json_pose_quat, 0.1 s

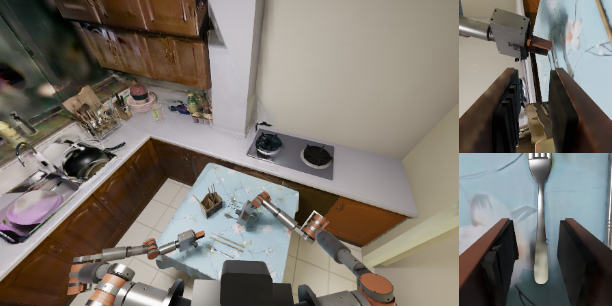R 515 -15 64, 12 32 -94, 94 -35 0, 26. L 360 215 154, 48 -85 -21, -10 18 -98, 17. Camera -71 32 1318, 69 3 -72, 3 -100 0
{"right": {"position": [0.515, -0.015, 0.064], "rotation": [0.098, -0.811, -0.560, -0.140], "gripper": 0.026}, "left": {"position": [0.360, 0.215, 0.154], "rotation": [0.161, -0.197, 0.751, -0.610], "gripper": 0.017}}

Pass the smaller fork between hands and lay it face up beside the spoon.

{"right": {"position": [0.502, -0.063, 0.091], "rotation": [0.098, -0.811, -0.559, -0.140], "gripper": 0.030}, "left": {"gripper": 0.016}}
